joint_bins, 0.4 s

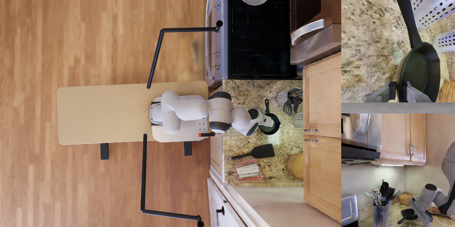R joints 5 37 -16 -119 -61 185 30, 617 -46 77, 43 -14 -89, 84 -30 46, 7. Camera -6 -58 1995, 0 3 -100, 100 1 0

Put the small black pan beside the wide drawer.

184 126 83 106 125 140 163 0
